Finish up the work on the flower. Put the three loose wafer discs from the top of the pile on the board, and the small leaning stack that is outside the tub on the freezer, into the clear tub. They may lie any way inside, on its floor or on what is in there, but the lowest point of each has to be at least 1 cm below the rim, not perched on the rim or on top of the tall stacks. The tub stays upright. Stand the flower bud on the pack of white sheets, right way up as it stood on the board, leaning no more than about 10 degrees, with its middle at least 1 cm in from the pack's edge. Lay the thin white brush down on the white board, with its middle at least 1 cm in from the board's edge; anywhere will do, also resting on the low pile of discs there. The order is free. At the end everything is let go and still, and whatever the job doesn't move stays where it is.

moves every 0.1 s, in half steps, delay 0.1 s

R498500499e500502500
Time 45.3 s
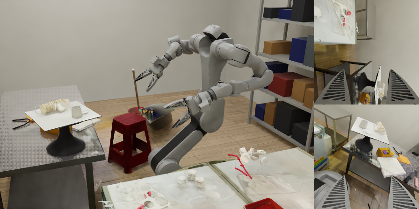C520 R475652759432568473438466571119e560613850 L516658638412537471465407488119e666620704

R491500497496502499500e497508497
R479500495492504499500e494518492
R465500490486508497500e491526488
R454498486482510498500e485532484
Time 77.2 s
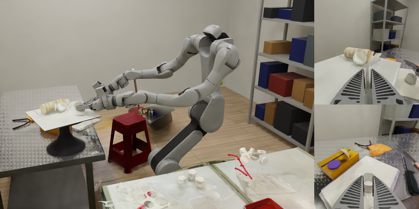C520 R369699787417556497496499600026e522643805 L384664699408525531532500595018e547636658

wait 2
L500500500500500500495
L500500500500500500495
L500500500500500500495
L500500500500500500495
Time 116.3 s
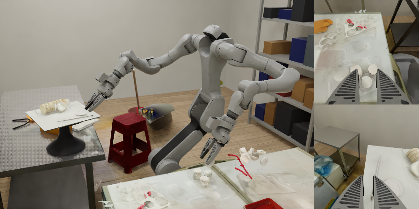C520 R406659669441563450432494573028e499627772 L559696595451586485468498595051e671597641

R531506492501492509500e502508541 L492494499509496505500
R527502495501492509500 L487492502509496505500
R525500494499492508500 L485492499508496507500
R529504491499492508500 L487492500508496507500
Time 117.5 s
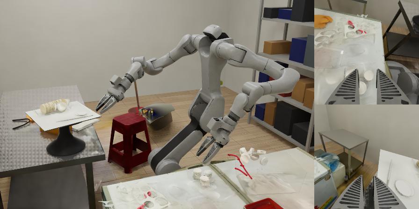C520 R422660665440554441423482561028e504633786 L554693594443582494461480590051e670596639

R522506493501494504500 L491492501507498505500e498490493
R522506493501494504500 L492494499507498505500e497488490
R527504490499492508500 L491494501507496505500
R534506489499490508500 L491494501509496505500
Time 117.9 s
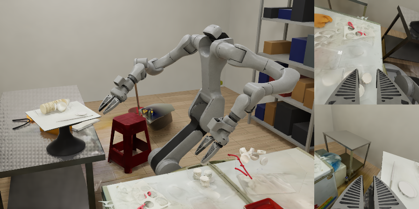C520 R426660664440551438421478558028e506634789 L553692594441581497460474588051e669596638

R533506491499490508500 L489492500509496505500
R533504491499490508500 L487492500509496505500
R533504491500492506500 L487492500508496507500
R533504491502492507500 L487492500510496508500
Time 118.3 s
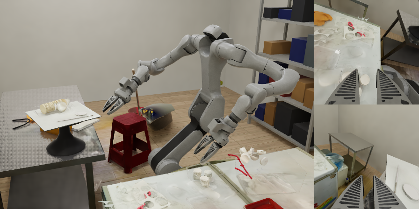C520 R432660663441547434419474553028e507635793 L551691593438579499459468585051e669597637

R524504492500494506500 L490494503507496505500
R524504492500494506500 L490494503507496505500
R529506491500492506500 L490494505509496505500e498496495
R534504489500490506500 L489496502511496506500e498496495
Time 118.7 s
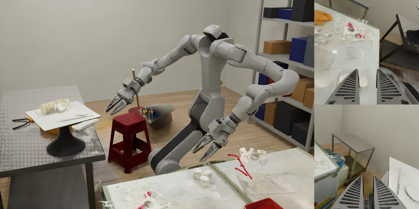C520 R437660661442545432419469550028e509636796 L549689593435576501457463582051e668598637

R533504491499490508500 L490496503509496505500
R534504489499490508500 L490494503508496507500
R536506489499490508500 L487494502510496508500
R534504489499490508500 L487494500510496508500
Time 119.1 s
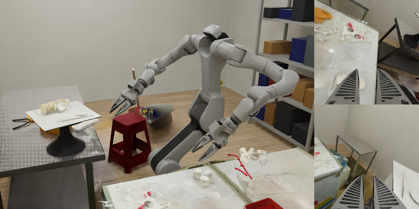C520 R442660660443541428418464545028e510636799 L548689593433574504456457579051e668598637

R524504492501494504500 L489494502507496505500
R524504494501494504500 L489494502507496505500
R531504492500492506500 L490496503509496505500
R536504489500490506500 L490494503510496508500
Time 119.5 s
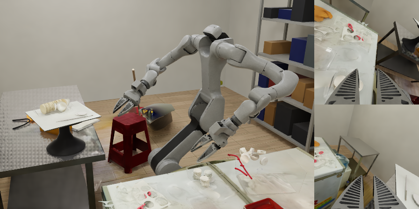C520 R447661659445539426418461541028e511636802 L547688592430572505455452575051e667599636

R536504489499490508500 L488494504510496508500
R533504491499490508500 L487494502509496505500
R535506491500490506500 L487492502508496507500
R536504489499490508500 L489494502510496508500
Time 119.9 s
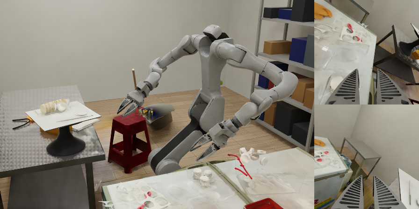C520 R452661657447536423418456536028e513636804 L545688592428569507456446572051e667601636

R526504492501494504500 L490496503507496505500
R524504492501494504500 L489494500507496505500
R529504489500492506500 L488494504509498505500e496500494
R534504487499490508500 L489494502510496508500
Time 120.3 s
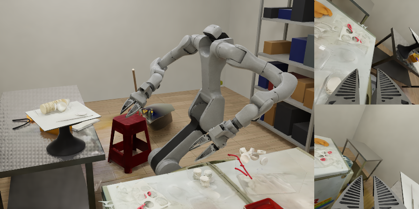C520 R457662656449533421418452532028e514636806 L544687592425566508455441567051e666602636

R534504487499490508500 L489494502508496507500
R536506487499490508500 L489494500510496508500
R536504487499490508500 L487492500510496508500
R536504487502490507500 L487492500508496507500
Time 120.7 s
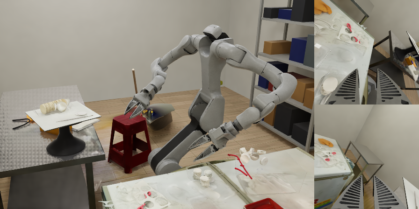C520 R463662654452530418420447528028e515637807 L543686592422562510456436563051e665603635

R524504492501494504500 L489494502507498505500
R520502490501494504500 L489494502507496505500
R526504488500490506500 L488492504509496505500
R531506484499490508500 L490494503511496506500
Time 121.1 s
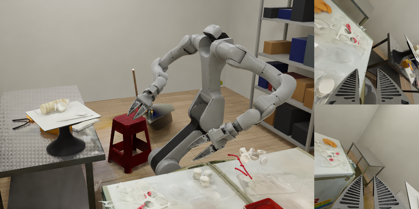C520 R468662652455528415420444524028e515637808 L541685592420560510456432559051e665604635

R529506485499490508500 L491496501510496508500
R529506485499490508500 L489494502510496508500
R529506485501490509500 L487492502508494507500
R529508485501492509500 L487492500508496507500
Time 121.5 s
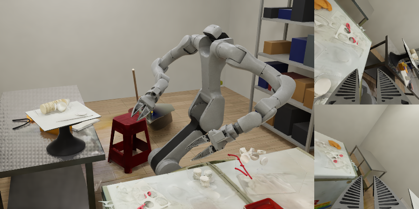C520 R473664650458526413423439519028e516637808 L540685592418556511457427553051e664605635

R529506483499490508500 L487494500510496508500
R529508483499490508500 L487492500510496508500
R528508482499490508500 L487492502510496508500
R528508480499490508500 L489494502511496506500
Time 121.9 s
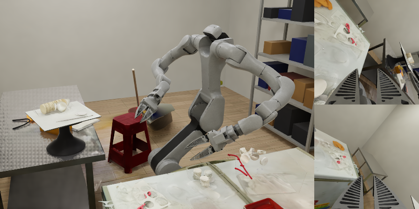C520 R478665647462523410426435515028e516637808 L538684591415552512459422547051e663607634

R528508480501490509500 L489494502509496505500
R530508481501490509500 L489494502509496505500
R530508481499490508500 L489494502510496508500
R520506486501494504500 L493496502507496505500
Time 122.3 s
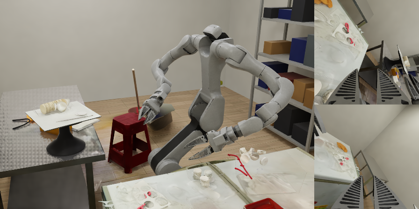C520 R483666643466521408429430511028e516638807 L537684591413548513461418542051e662609634

R520508486501494504500 L491494501507496505500
R523510483502492507500 L491494501508496507500
R528512480501490509500 L489494500508496507500
R527508478499490508500 L489492500508496507500e495502496
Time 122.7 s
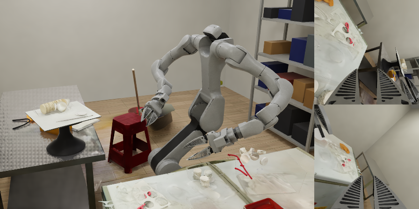C520 R486667640469520407432427508028e515638805 L536684591411545512462415537051e662610634

R529510478499490508500 L489492502510496508500e496502494
R529510478501490509500 L492496499511496506500
R529512478501490509500 L490496499509496505500
R521508484500492506500 L489492500507498505500
